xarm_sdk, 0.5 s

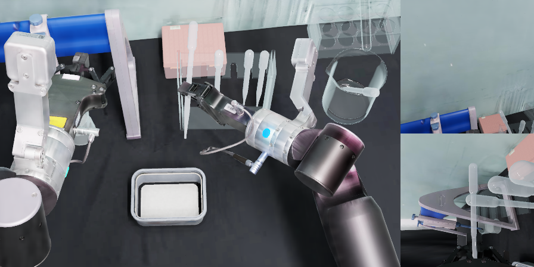R 595 7 194, 64 70 -32, -5 -38 -92, 7. L 544 141 361, 94 -17 -29, -18 -98 -1, 0. Camera 85 10 1064, 45 -2 -89, -4 -100 0
right.set_servo_cartesian([595.2, 6.8, 193.9, -109.3, -11.9, -38.1])
right.set_gripper_position(83)
left.set_servo_cartesian([544.1, 141.0, 361.1, -178.6, -73.1, -11.5])
left.set_gripper_position(0)

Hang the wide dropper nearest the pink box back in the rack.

right.set_servo_cartesian([575.2, 17.4, 223.7, -99.0, -36.0, -43.7])
right.set_gripper_position(53)
left.set_servo_cartesian([544.1, 141.0, 361.1, -178.7, -73.2, -11.4])
left.set_gripper_position(3)
